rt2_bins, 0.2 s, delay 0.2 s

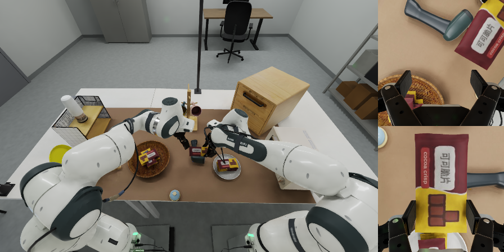R 403 -70 167, -3 41 -91, 100 3 -2, 66. L 438 64 197, 2 -12 -99, -86 -52 4, 87. Camera -81 17 964, 65 1 -76, 1 -100 -1

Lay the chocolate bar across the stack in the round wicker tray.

0 128 132 127 128 128 128 179 123 124 129 125 125 100 0
